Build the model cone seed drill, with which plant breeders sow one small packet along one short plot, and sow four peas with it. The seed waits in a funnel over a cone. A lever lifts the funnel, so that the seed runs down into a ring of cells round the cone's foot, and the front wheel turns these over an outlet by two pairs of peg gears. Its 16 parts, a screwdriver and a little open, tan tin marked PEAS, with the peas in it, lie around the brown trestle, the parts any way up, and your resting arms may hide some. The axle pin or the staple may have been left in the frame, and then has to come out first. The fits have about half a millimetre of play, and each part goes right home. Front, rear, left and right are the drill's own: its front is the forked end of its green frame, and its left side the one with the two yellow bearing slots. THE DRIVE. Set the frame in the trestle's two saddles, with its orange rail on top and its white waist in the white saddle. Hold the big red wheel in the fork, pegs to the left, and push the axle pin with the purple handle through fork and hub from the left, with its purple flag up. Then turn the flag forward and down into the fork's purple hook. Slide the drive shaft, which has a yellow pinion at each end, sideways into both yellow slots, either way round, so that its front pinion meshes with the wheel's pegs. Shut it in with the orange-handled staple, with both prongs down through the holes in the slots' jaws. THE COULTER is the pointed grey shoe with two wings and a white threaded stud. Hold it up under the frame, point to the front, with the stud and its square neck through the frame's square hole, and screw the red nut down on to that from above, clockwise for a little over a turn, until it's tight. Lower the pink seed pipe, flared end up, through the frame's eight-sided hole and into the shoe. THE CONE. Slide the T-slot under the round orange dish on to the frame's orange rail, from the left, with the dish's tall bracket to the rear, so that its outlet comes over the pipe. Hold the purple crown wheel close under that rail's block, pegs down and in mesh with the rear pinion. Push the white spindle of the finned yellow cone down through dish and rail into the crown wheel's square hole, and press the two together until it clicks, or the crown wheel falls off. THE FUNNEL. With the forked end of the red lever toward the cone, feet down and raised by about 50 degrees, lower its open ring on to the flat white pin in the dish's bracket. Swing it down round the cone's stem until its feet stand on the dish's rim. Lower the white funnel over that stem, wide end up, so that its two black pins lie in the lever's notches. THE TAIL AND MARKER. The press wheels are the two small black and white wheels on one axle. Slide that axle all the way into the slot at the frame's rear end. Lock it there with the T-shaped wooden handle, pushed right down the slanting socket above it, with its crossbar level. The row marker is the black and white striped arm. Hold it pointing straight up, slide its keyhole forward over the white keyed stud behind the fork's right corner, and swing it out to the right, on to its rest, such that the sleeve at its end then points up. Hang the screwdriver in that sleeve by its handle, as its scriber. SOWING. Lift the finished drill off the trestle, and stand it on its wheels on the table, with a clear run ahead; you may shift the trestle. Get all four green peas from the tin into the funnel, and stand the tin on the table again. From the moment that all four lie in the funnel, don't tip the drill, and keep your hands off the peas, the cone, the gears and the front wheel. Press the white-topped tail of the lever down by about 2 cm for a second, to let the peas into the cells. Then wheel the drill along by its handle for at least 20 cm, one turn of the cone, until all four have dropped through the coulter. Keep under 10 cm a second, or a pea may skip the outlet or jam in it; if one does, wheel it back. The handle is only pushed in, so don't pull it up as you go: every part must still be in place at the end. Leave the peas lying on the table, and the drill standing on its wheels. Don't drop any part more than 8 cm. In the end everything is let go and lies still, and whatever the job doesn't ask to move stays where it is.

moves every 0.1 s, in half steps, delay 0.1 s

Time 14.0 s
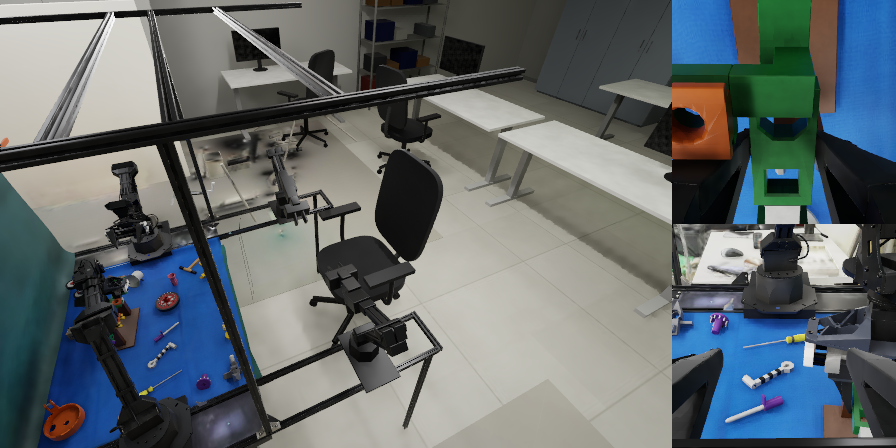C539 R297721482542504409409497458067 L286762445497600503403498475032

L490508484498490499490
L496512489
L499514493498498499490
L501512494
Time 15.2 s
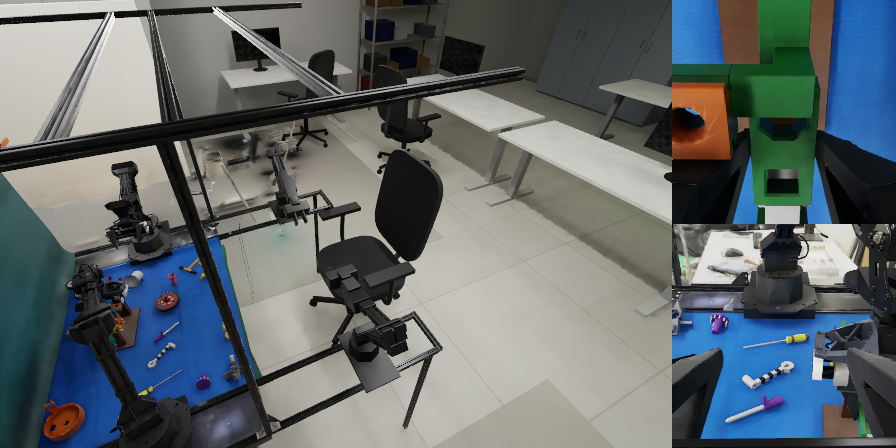C539 R297721482542504409409497458067 L284767443498600500404499470032

L499496497
L499494497
L499494497
L499494497
L499494497
L499494497
L499494497
L496498498504498502490
L496504500508498502490
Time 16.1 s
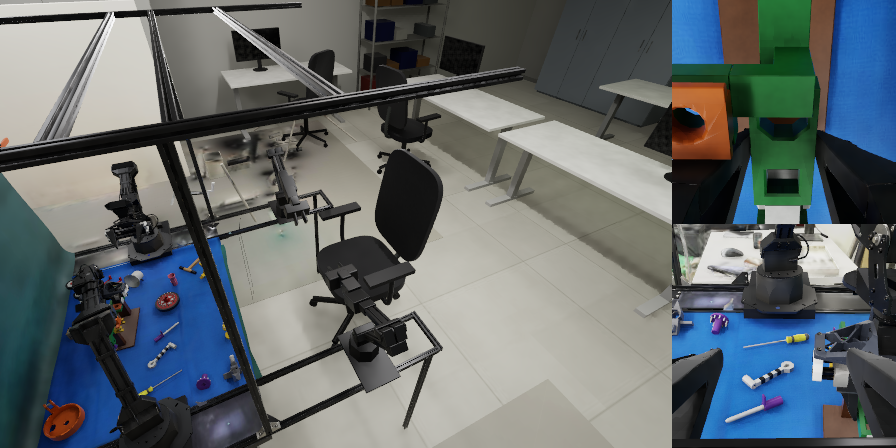C539 R297721482542504409409497458067 L285767443498600500405499470032

L495510502506498501490
L493514501
L496510500
L499514502
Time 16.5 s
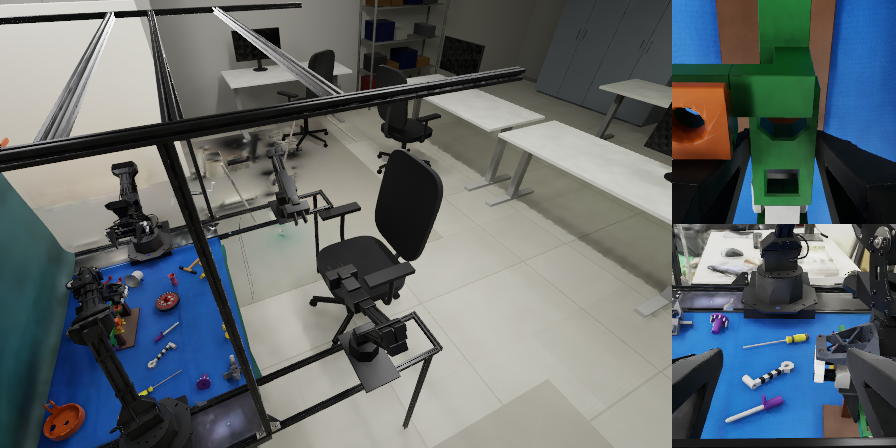C539 R297721482542504409409497458067 L284768442498600503405499469032

L500518500
L498514499
L498510499
L498506499
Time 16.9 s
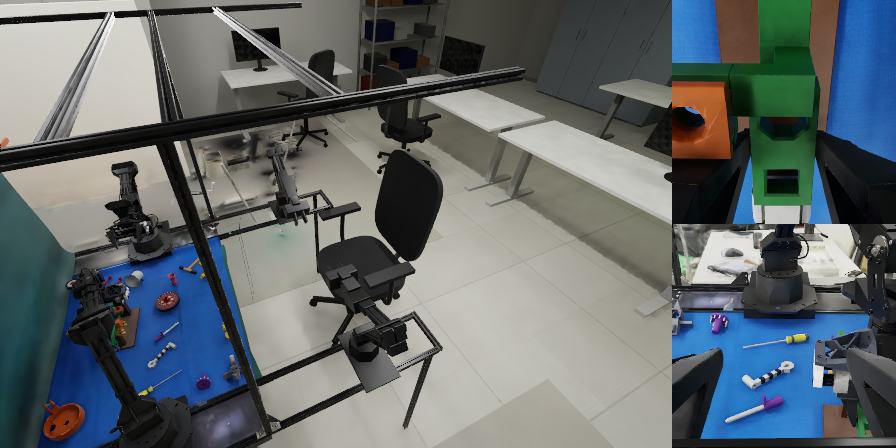C539 R297721482542504409409497458067 L284770442498600503405499469032

L498504499
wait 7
L498502499498500499517
L498502499498500499517
L498502499498500499514
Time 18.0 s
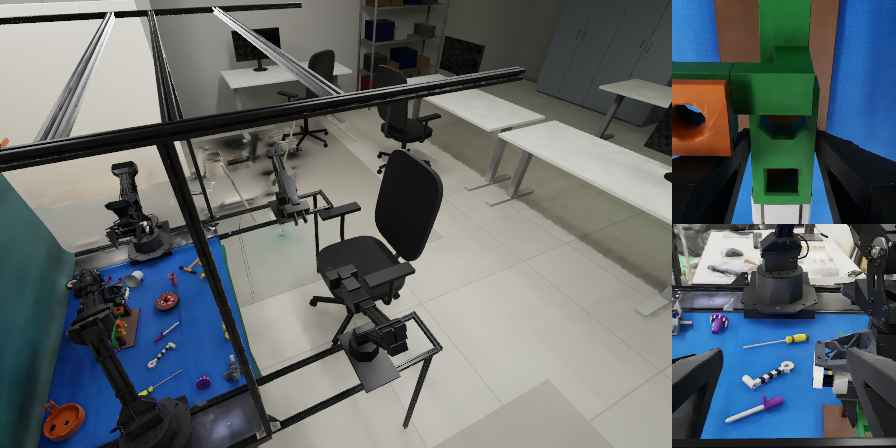C539 R297721482542504409409497458067 L284770442498600503405499469039

L503502508
L503502508
L503500508
L504504506
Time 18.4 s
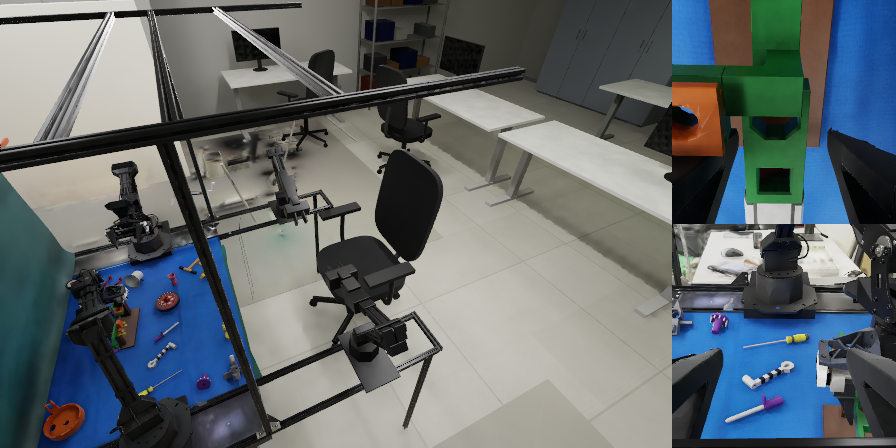C539 R297721482542504409409497458067 L284770441498600503405499468047

L508490502
L511476494497500496500
L510454494
L509436495
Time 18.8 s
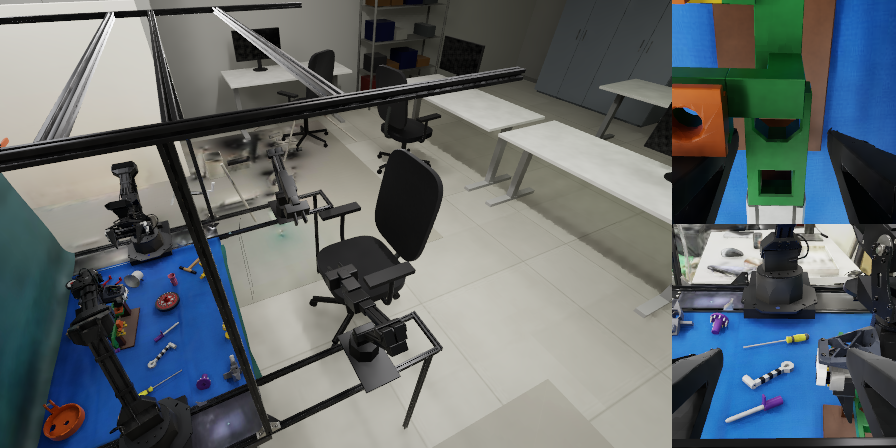C539 R297721482542504409409497458067 L285769440500600500405500468047

L502426505505500503500
L496422514508500506500
L497442512508500506500
L499462506505500504500
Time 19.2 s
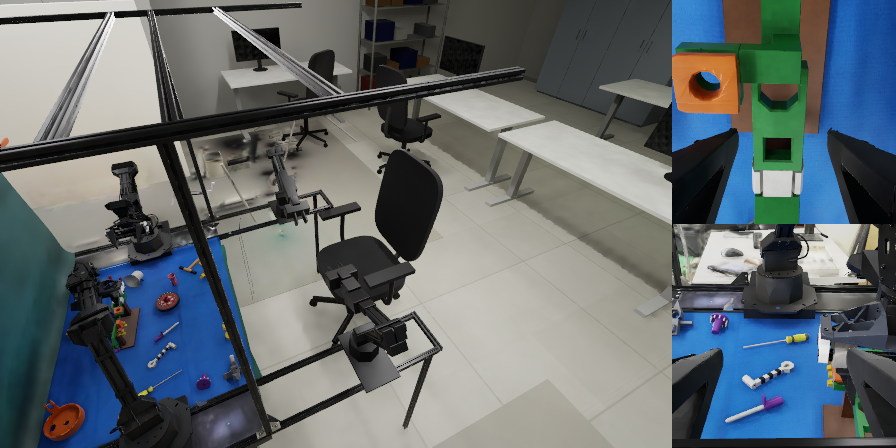C539 R297721482542504409409497458067 L284761441500600501405500468047

L501474503
L501478503
L501480503
L501480503
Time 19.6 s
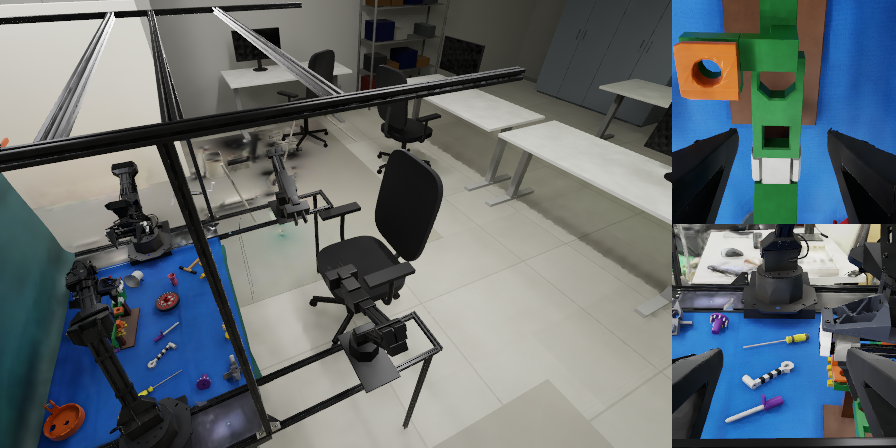C539 R297721482542504409409497458067 L284759441499600501405499468047

L504484502
L504488502
L504494502
hold
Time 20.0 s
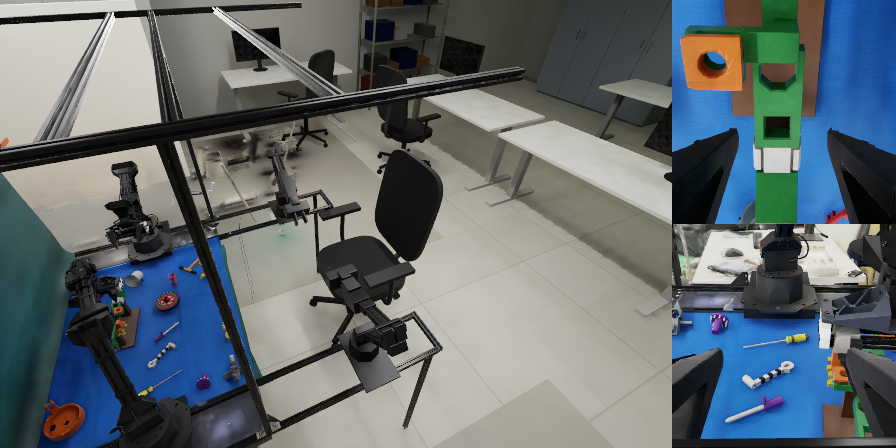C539 R297721482542504409409497458067 L284757441498600503405499468047

hold
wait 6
L499496502505516504500
L495490502507530508500
L497486501509538509500
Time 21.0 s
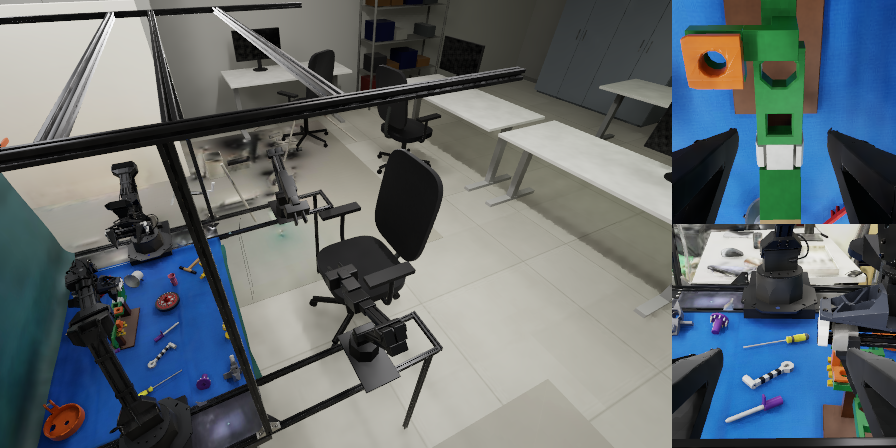C539 R297721482542504409409497458067 L284756442497600505404498473047

L499486497508540511500
L502488492506540510500
L502488492506540510500
L502490490506540511500
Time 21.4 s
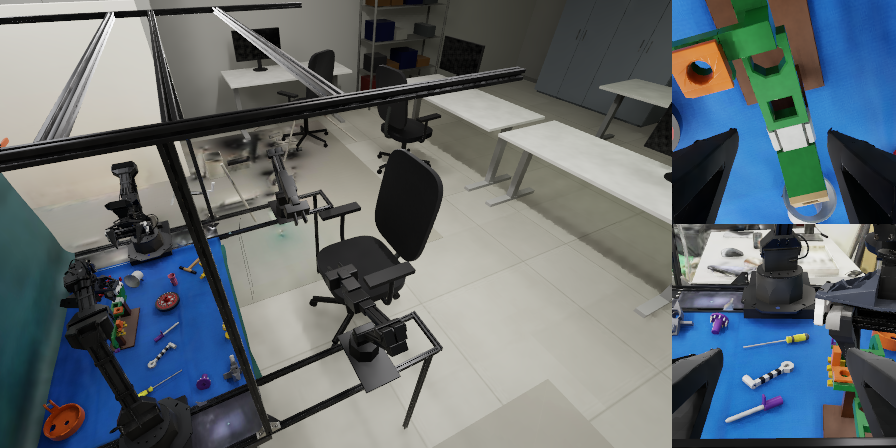C539 R297721482542504409409497458067 L284753441492599511400492498047

L502488490506540511500
L501490489503538512500
L501492489503538512500
L501494487503538512500
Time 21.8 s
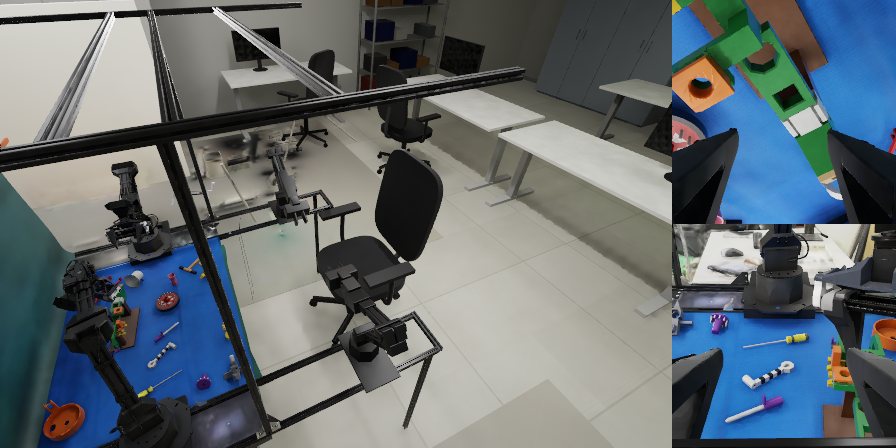C539 R297721482542504409409497458067 L285750440488598517404484523047

L501492489502538514500
L500492487502538514500
L500494487501538516500
L501496485501538516500
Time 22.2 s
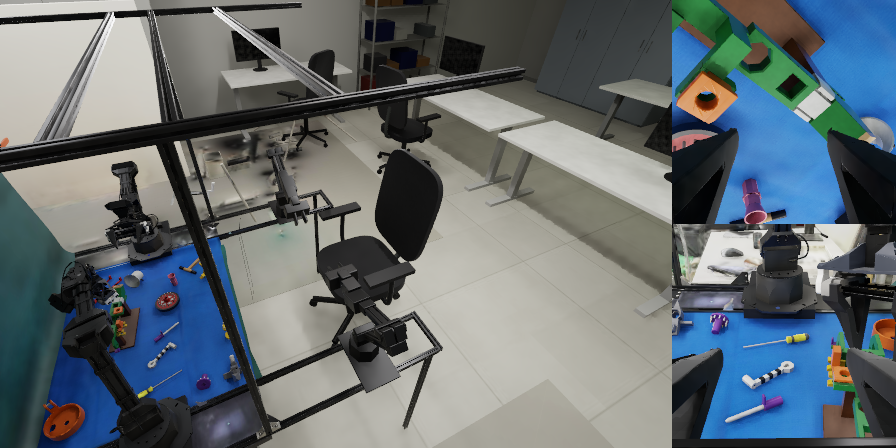C539 R297721482542504409409497458067 L286747438484596523414475545047

L501496485501538516500
L501496485500538518500
L501496485500538518500
L501498483498536519500
